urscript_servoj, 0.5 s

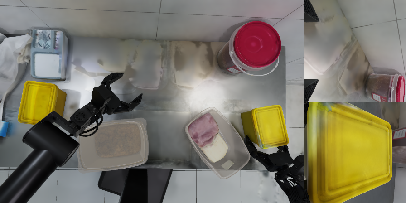R joints 21 -54 11 -85 -35 0 22, 377 -385 17, 65 38 -66, 50 -87 -1, 98. L joints 27 28 -5 -115 14 18 -11, 389 185 79, 76 -39 -51, -46 -89 0, 103. Camera 292 103 699, 8 -2 -100, 34 -94 4
servoj([0.3592, -0.9366, 0.1884, -1.4905, -0.6181, -0.0023, 0.3847]) # right
rq_move(13) # right
servoj([0.4766, 0.4873, -0.0951, -2.0147, 0.2496, 0.3119, -0.1919]) # left
rq_move(0) # left

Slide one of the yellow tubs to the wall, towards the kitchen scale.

servoj([-0.0120, -0.8518, 0.3975, -1.3346, -0.4094, -0.0040, 0.6571]) # right
rq_move(106) # right
